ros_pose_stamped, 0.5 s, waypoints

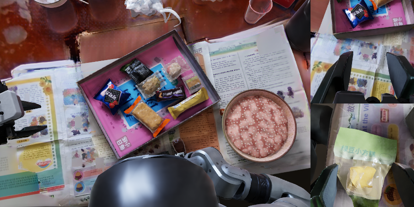R 80 12 19, -15 64 -75, 98 18 -4, 60. L 219 246 154, 18 -65 -74, -96 -28 2, 41. Camera 111 7 713, 21 -1 -98, -6 -100 0
right_pose: {position: {x: 0.0801, y: 0.0115, z: 0.0188}, orientation: {x: -0.603, y: -0.716, z: -0.212, w: 0.282}}
right_gripper: {position: 0.0596}
left_pose: {position: {x: 0.2190, y: 0.2459, z: 0.1537}, orientation: {x: 0.749, y: -0.558, z: 0.282, w: 0.221}}
left_gripper: {position: 0.0412}

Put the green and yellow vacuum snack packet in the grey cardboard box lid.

right_pose: {position: {x: 0.1019, y: 0.0215, z: 0.0713}, orientation: {x: -0.591, y: -0.727, z: -0.215, w: 0.277}}
right_gripper: {position: 0.0551}
left_pose: {position: {x: 0.2182, y: 0.2462, z: 0.1534}, orientation: {x: 0.750, y: -0.557, z: 0.281, w: 0.218}}
left_gripper: {position: 0.0408}
